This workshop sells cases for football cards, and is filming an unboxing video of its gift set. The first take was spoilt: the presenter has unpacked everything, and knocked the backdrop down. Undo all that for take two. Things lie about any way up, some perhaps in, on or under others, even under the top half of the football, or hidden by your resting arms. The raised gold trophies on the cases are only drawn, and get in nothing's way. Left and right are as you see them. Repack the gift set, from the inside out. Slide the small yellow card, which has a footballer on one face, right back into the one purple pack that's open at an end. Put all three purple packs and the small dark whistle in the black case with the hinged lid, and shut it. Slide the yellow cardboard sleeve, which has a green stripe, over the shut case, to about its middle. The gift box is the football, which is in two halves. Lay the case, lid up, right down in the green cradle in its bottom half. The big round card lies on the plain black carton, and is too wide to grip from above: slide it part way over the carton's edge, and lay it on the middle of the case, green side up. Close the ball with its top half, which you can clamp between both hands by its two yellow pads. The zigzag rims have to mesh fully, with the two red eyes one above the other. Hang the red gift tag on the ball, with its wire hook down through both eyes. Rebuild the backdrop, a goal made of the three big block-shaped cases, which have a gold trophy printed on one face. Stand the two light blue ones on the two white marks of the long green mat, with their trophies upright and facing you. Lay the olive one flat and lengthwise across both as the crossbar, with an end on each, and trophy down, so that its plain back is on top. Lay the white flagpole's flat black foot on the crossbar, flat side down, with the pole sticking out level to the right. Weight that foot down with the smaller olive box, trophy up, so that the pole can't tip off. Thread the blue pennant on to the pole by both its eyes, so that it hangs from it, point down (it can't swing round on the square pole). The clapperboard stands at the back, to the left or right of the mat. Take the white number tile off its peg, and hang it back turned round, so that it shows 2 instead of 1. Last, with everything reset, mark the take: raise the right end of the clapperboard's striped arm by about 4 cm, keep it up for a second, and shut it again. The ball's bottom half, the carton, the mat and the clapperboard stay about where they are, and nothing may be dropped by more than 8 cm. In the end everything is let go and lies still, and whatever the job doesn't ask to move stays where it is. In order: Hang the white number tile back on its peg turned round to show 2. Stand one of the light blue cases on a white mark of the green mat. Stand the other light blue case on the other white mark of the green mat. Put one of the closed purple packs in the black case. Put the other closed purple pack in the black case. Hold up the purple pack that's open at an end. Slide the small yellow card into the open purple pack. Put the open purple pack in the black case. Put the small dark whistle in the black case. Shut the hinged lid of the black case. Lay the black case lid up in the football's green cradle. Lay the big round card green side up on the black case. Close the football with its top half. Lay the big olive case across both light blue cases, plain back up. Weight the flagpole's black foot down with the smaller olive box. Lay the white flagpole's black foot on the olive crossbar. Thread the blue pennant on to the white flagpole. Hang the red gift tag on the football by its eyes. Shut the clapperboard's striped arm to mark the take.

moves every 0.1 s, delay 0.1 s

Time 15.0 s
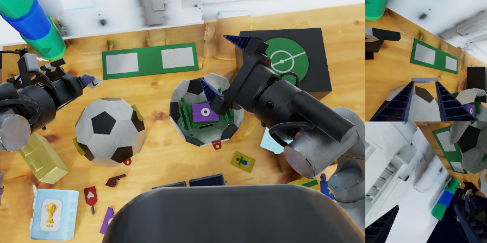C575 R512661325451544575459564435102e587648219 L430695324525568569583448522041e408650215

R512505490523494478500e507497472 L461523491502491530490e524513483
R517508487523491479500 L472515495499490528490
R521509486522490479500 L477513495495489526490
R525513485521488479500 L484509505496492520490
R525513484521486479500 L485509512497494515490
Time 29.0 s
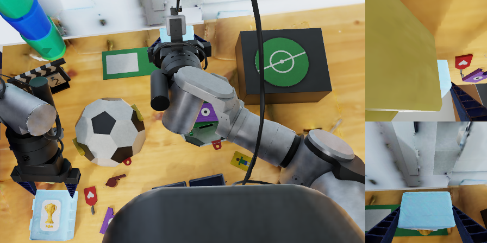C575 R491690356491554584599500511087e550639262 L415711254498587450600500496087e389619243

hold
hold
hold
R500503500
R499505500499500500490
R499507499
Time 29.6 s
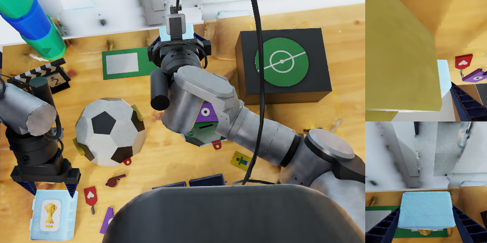C575 R491691357491554584599500511087e550638263 L415711254498587450600500496087e389619243

R498506499
R498506499e500495505
R499505499e501494506
R500504500
R501507500
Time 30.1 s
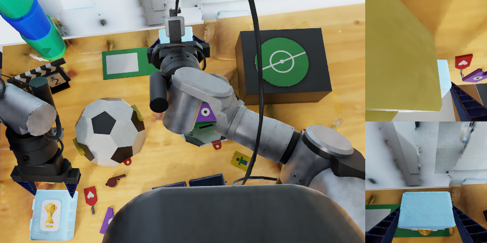C575 R490693357490554584599500511087e550637264 L415711254498587450600500496087e389619243

R501507499
R500500500500500500490
R500500500
hold
hold
R500501499500500500517
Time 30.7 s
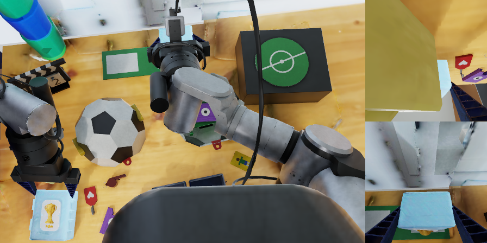C575 R490693357490553584599500511087e549637264 L415711254498587450600500496087e389619243

R500501499500500500517
R500501499500500500515
hold
hold
hold
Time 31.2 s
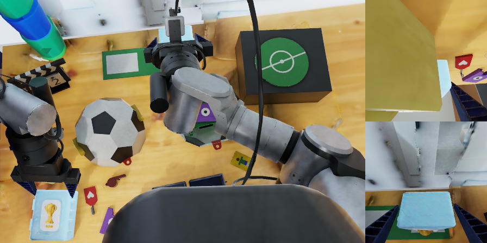C575 R490693357490553584599500511102e550637264 L415711254498587450600500496087e389619244

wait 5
R500489500 L502486499499499501490
R500477500 L504473498498498502490
R501471491498503502460 L520472497493489508490
R502472480495505503460 L534478494487480514490
R503484476488512507472 L541475511496485510490e519494528
R506496479482519510491 L537469530507493506490e511478527
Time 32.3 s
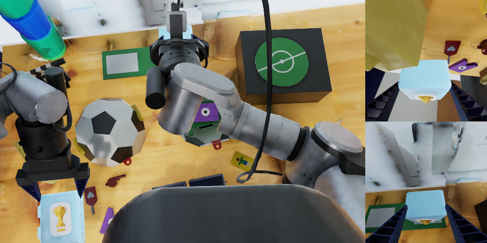C575 R493683350496561579600505501064e551635266 L427698253497580440597516517087e393617250

R505499481480522511500e481486511 L532464545516501501490
R507500483480523511500e483482513 L529464548520505498490
R509500483481523510500 L526463551523507497490
R509503479481523511500 L524463551524509496490e501465513
R510505476483524512500 L523463553525510496490e501464510
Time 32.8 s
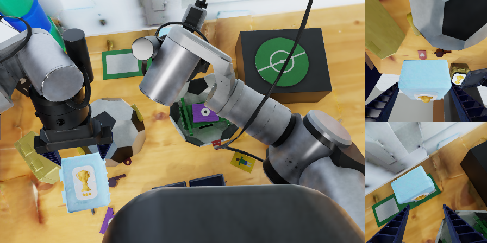C575 R497685339509586550588516456062e545630269 L441680278497596471599508515087e395606259

R511505475484525513500e506495505 L521463553526511496490
R510507475484525513500e511495505 L521467555527511496490
R514504481486525512500 L520469557527510496490
R511505479486525514500 L518477559528510495490
R512507477485525514500 L516483562529509495490
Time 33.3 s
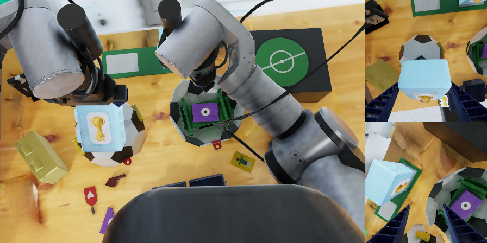C575 R502688326503598521554516418062e548631269 L451664308503598520600497497087e395597261

R514508473485525514500e526509493 L508503559527506496490
R516508470486525514500e534513488 L502521557526504497490
R519510470489520511500 L495537548525500499490
R516509469491517510500 L495542545526496500490
R512507477494513507500 L496539533525491501490e513557490
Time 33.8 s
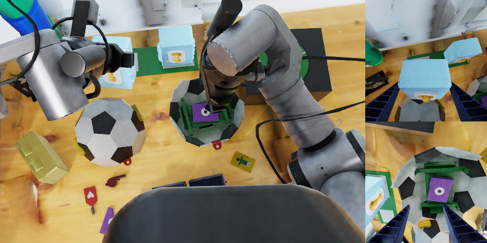C575 R510693311485599501514503401062e560637263 L452673338507574567600498492087e396607257

R509504484496508505500e524503491 L497532525524486502490e523562490
R503501493498504503500e522494501 L499530516519487501490
R504501499 L499530510514490502490
L498525505507494502490
R499498501 L500520500
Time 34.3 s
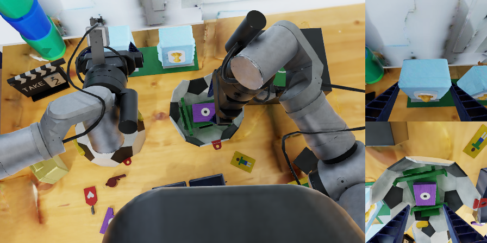C575 R512694307481598498506499400062e568639259 L451687347491550586599500511087e405629253

R499498501e508491506 L498509501
Re508491506 L500503500
R501499502
hold
R499499501
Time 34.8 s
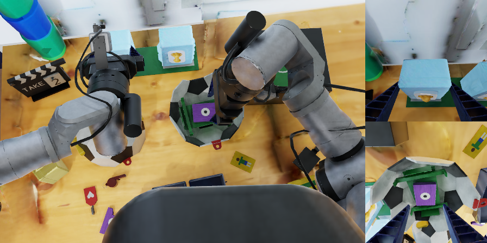C575 R512694307481598498506500400062e570637260 L451689347490550586599501511087e406631253

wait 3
L501503500
L501505500501501499490
L500506500
L499507499
L499507500
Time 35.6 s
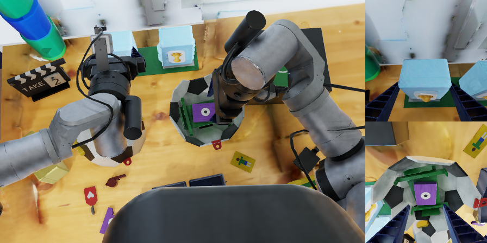C575 R512694307481598499506500400062e570637260 L451691347491549587599500510087e407632252

L500505499
L499505499
L499506500
L499507500
L499509499
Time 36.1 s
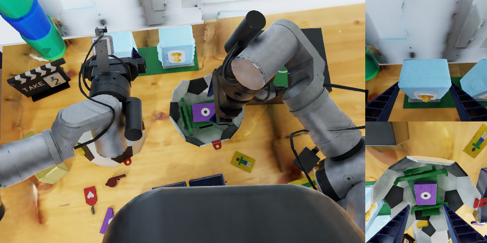C575 R512694307481598499506500400062e570637260 L451693348491548587599500510087e408633252

L500500500500500500490
L500500500
hold
hold
L499501500500500500517
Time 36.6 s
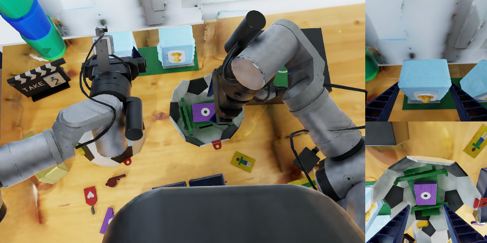C575 R512694307481598499506500400062e570637260 L452693348491548587599499510087e408633252

L499501500500500500517
L499501499500500500515
hold
hold
hold
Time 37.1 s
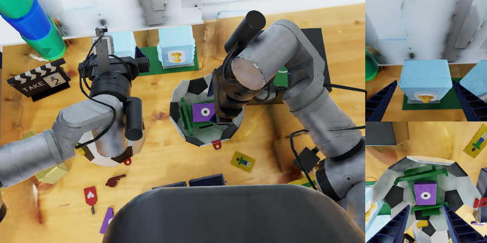C575 R512694307481598499506500400062e570637260 L451693348491548587599499510103e408633252

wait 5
R498507500
R497515500500499499500
R496520499
R495521498e500499501
R497518497e502498501
R501513499500499499500
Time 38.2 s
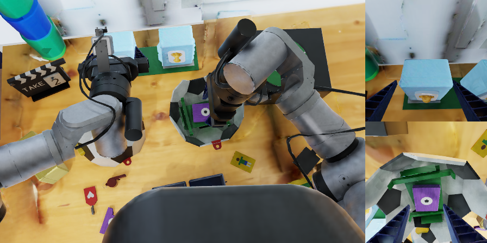C575 R509702307481598498508500400062e569638260 L451693348491548587599499510103e408633252

R501507500500499500460
R501503499499500500460
R500501499499501500460
R501502499500501499460
R501502499500500499460
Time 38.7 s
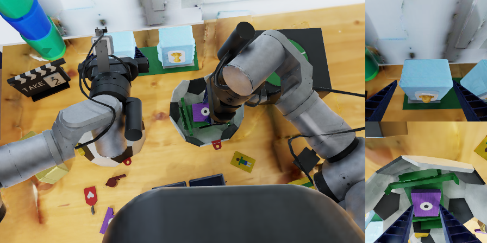C575 R510703308481598499508500400047e569637260 L451693348491548587599499510103e408633252

R501501499499500500460
R501502499
R501502499
R500501499
R500502499
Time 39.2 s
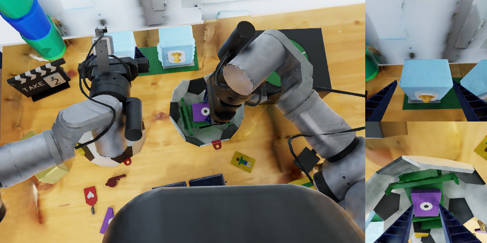C575 R510703308481598498508500400047e570637260 L451693348491548587599499510103e407633252

R500502499
R501501499
R501501498
R500502499
R500502499
R501501499
R501488499 L500488500
R500474499 L500476500
R498461487501499500490 L505471489500497497460
R498458472502499501490 L509474476500494495460
R498467452502497502490e528497489 L516487467498487487472
R499477440501496502490e532498485 L518496464496479480492
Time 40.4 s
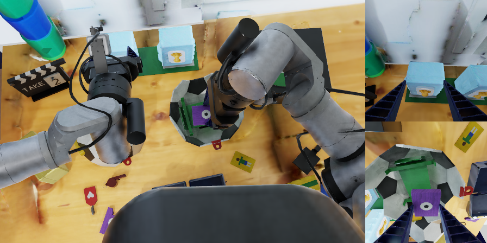C575 R509686297479598499509501400047e575636258 L453682340485549586597491522063e407633251

R502494433500494502490 L522501466495478476500e525529487
R503507432500494502490 L519502470495479475500e524527484
R507525436500495501490 L514503474495481473500
R507534440500494500490e526505465 L514503476495483472500
R509539446498495498490e521502471 L511503479495485471500
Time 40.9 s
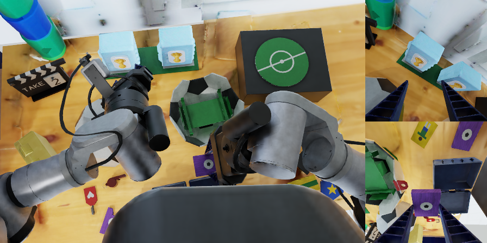C575 R511692266477597498518503402047e587640245 L461684325483565574570455556062e414644243

R509539452498496497490 L511503480495487470500
R506536464498498497490 L507503481495487470500
R505533473498499498490 L507504481496488470500e497515460
R503531487 L504505477497487470500e498516450
R502531493 L502508472497485470500
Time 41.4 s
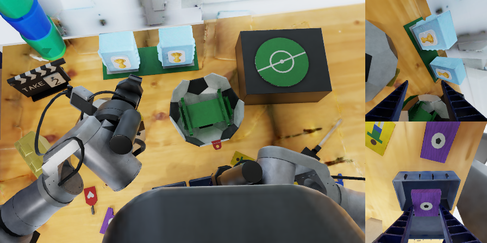C575 R513709250481598496522500403047e592642233 L466686314505574567523434571062e413650224

R502526498 L498510466498483471500
R501520497 L496512461498483471500
R500511498499500499514 L492516454498481473500
R500504498499500499508 L489518450498480474500e516485410
R499501499500500500506 L488520444497479475500
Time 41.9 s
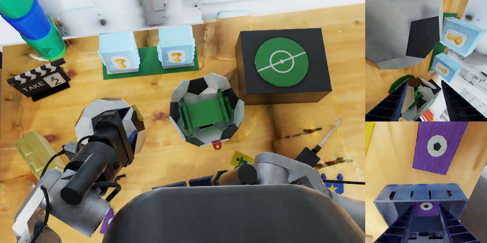C575 R514717250482598495522500402055e591643231 L464692294521568570466438571062e415648189

L484521442497477477500
L483522439494476479500
L482524436491476480500
L483523436488477483500
L483523435484479486500
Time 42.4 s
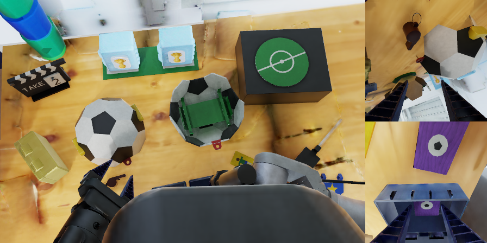C575 R514718250482598496522500403055e591643231 L456702264517569571421467551062e427630155

L484520438480481489500
L484517441477482491500
L487513451479486494500
L489510460482489496500
L492506473487492497500
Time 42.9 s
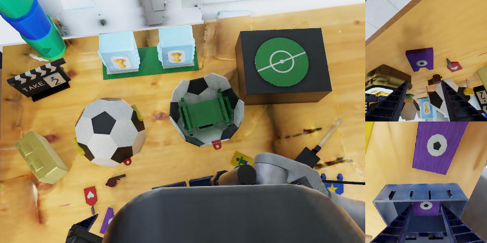C575 R514718250482598496522500402055e591643231 L449710236511589545406495533062e435615145

L494504482492494497500
L497502492496497498500
L498501497
hold
hold
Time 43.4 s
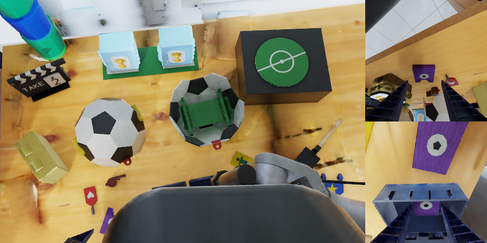C575 R514718250482598496522500402055e592643231 L448711231512592539404500529062e435614144

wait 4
R503488500500500500509
R505476501500500500509
R518470507500502500505
R530468512501504500500
R543485510501510499500
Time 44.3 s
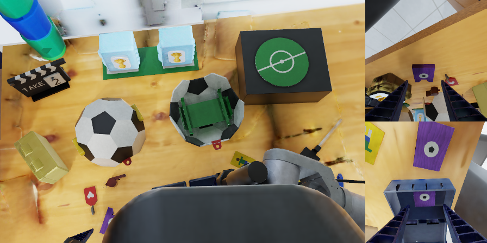C575 R520707252481598495520499402063e597638229 L448711231512591539404500528062e435614145

R548502504501515500500e533474462
R544511499500514499500e525479461
R535511498500511499500
R523508500500507500500
R519506499500505499500
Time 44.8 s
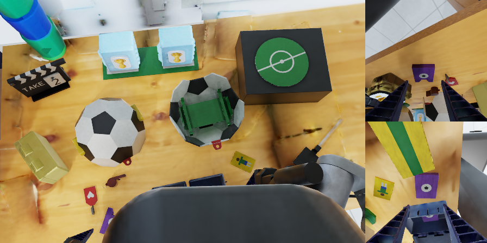C575 R538710252481598500499500400063e609628218 L448711231512591539404500528062e435614145

R509502500
R504501500
R502500501
hold
hold
R501500501
R501500501
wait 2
R499510501
R498521502
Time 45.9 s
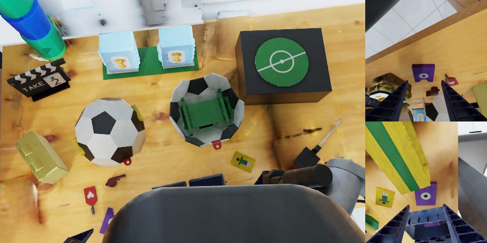C575 R541712252482598501497500400063e610627215 L448711231512591539404500528062e435614145

R496522501
R496519501
R497510500500499501460
R499503500500499501460
R500500501500500500460
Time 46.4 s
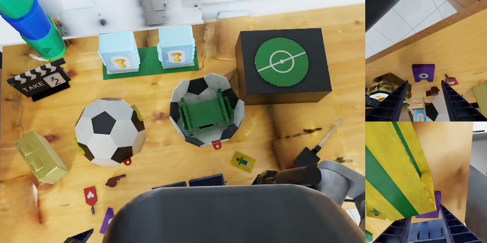C575 R539719252480598501497500400047e607631215 L448711231512591539404500528062e435614145

R501500500500500499460
R500500500500500500460
R500500501500500500460
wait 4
R501486501500499500490
R501472501500498500490
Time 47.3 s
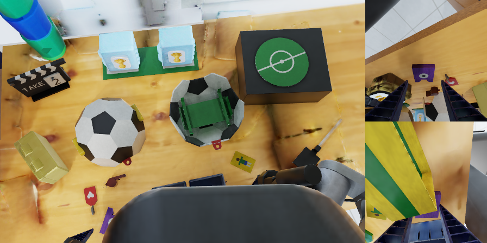C575 R539718252481598499497499400047e607631217 L448711231512591539404500528062e435614145

R490461506500489500490
R479457508499481500490
R459473505501484501490
R444492497502490501490e460540524
R447505489500494502490e459539513
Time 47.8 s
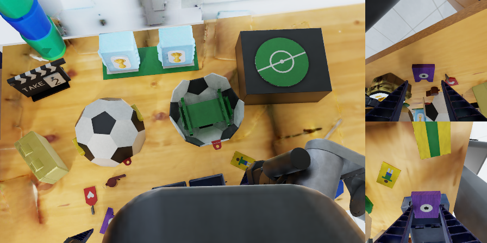C575 R526704253483598496518499402047e602633228 L448711231512591539404500528062e435614145

R457511491501496501490
R478520494
R488525496
R499523499
R499518496
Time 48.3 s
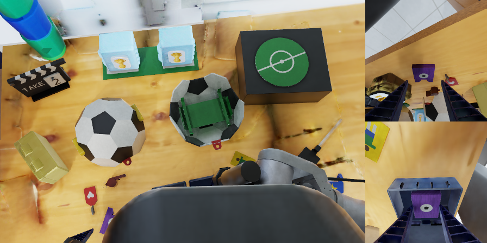C575 R514713251482598496521500402047e591644230 L448711231512591539404500528062e435614145

R500509498500500501514
R500503498499500501508
R500500499500500500506
hold
hold
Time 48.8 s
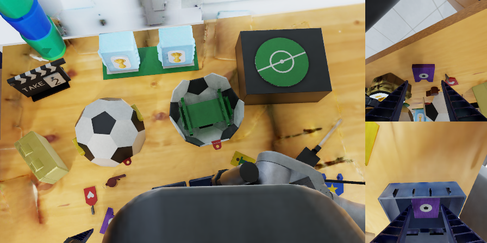C575 R514716251482598496521500402055e591644229 L448711231512591539404500528062e435614145

hold
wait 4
R503486501
R505473502
R519473520501512500500
R531480534501524500500
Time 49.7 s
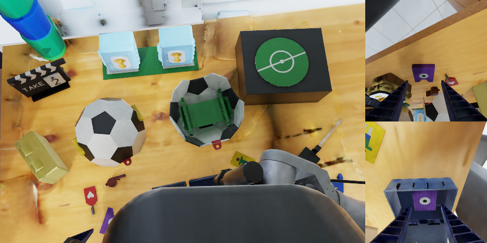C575 R517708253481598497515499401055e593642228 L448711231512591539404500528062e435614145

R540496543500530499500
R539507545500531499500
R536515539500528499500e503501484
R529517531500523499500e497505486
R519513520499516500500
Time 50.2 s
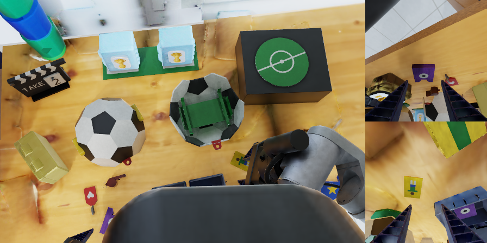C575 R535711272483598506466500406055e599639224 L448711231512591539404500528062e435614145

R513508515500511500500
R505504507500505500500
R501502502
hold
hold
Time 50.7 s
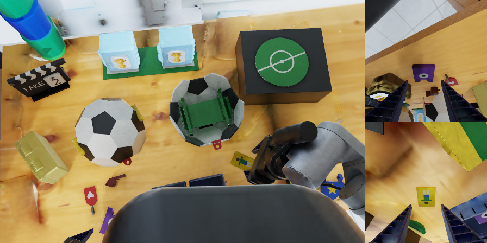C575 R538713276484599507458500409055e598640222 L448711231512591539404500528062e435615145

hold
R499507501 L502510503501501501500
R499514501 L505521506
R499514499 L505522506
R499512499 L503518507
R500507498 L501510504500500500460e493510505
R501503498 L501504501500500500460e493503502
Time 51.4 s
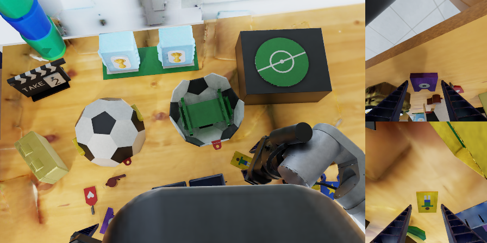C575 R538718277484598507458500409055e596641222 L449719234511591540404499529049e436621147

L501501499500501500460
L501501499500501500460
L500501499500500500460
L501501499499500500460
hold
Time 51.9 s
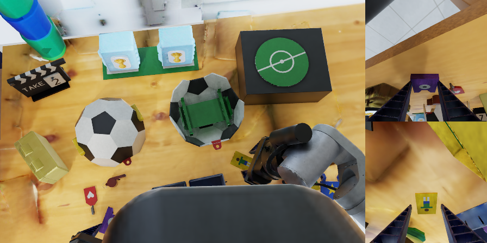C575 R538718276484598507458500409055e596641221 L449719234512591540404499530047e434621148

hold
hold
hold
R500502500
R500504500
R500506500
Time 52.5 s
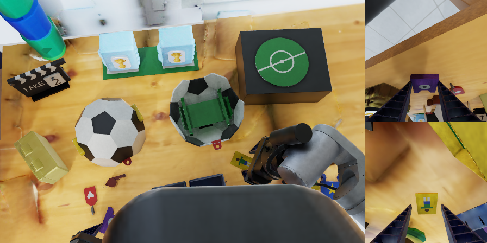C575 R538719276484598507458500409055e596642221 L449719234512591539404499530047e434621148

R499506499
R499506499
R499506499
R500500500
R500500500500500500500
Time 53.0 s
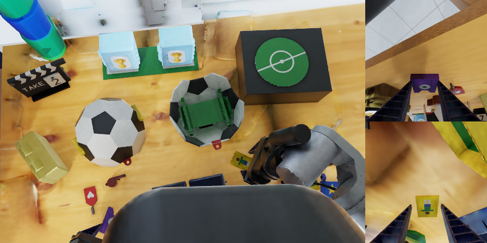C575 R538720277484598508458500409055e596642221 L449719234512591539404499530047e434621148

hold
hold
hold
hold
R499499500500500500460
R500499500500500500460
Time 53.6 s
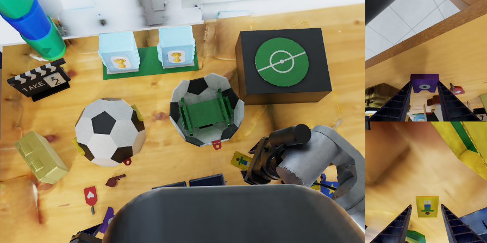C575 R538720277484598508458500409042e596642221 L449719234512591539404499530047e434621148

R500500500500500500460
R500500500500500500462
R500500500500500500462
R500500500500500500462
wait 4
R500488500 L500490506503500498490
R500475500 L500479512506501496490
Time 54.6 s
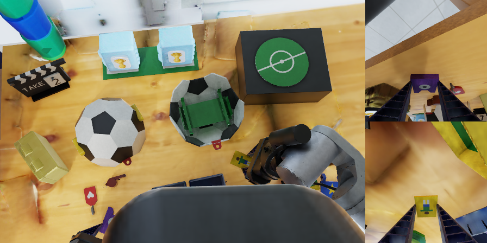C575 R537719276484598507458500409039e597640223 L450719235513591540404500530047e431622149

R500462501500491500490 L501473532514503492490
R498455501500481500490 L504472548519505488490
R498449502502474500490 L514478554512511491490
R497447500502471500490e510480528 L525485553503516495490
R497453500502472500490e506480529 L537484553496519499490
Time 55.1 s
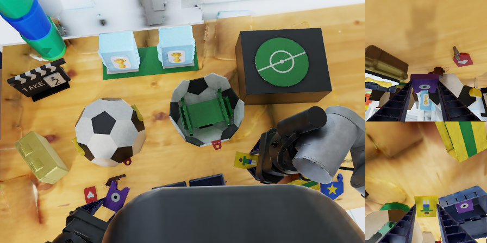C575 R537696274482598500491499400039e601634231 L456708256533580551410509543047e416629162

R496459501502473500490 L542485549491522502490e492565578
R490474499501481499490 L546478540489524505490e501559594
R482485499501489500490 L545475530488525507490
R480494496500494500490e496490521 L548471516492527508490
R484498497e499487518 L550469507496529509490
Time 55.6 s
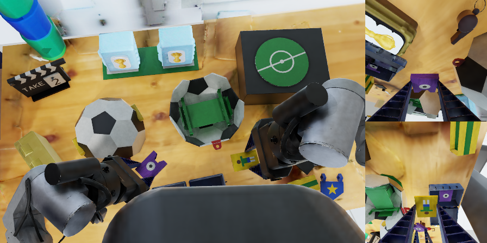C575 R530684273482598496520500402039e601628243 L478699270538591516435514574047e414652202

R494500499 L552471498502528505490
L551473497508527502490
L543480493509523500490e508492541
Re505488504 L536483495509518499490e502489537
Re506487505 L522489497506512500490
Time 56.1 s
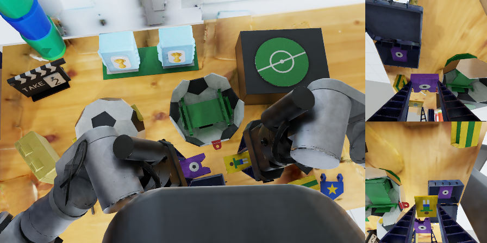C575 R528685273482598496521500402039e601625246 L501687268538592509471503596047e422653230

L517491497504509499490
L509496498502505500490e498494512
L504499499e496495509
hold
hold
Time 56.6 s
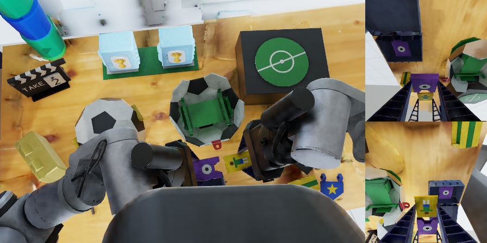C575 R528684273483598496521500402039e602623247 L505685267539592509479499598047e422650237

hold
R499500499500501501490
R497501498499502502490
R497503497499502502490
R497503497500503502490
R496502498
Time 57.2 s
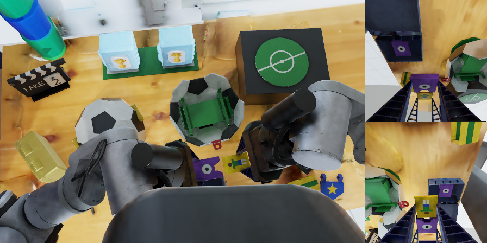C575 R527685272480598496518500402039e602623247 L505685267539592509479499598047e422650237

R495501498e498499505
R493500499e496498507
R496500499
R496500499
R494500499
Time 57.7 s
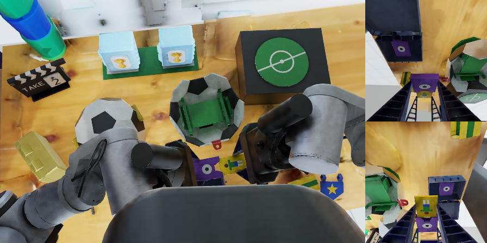C575 R525685271480598497517500402039e602623248 L505685267539592509479499598047e422650237

R492500499
R495500500
R495500499
R494500499
R493500499e495498508
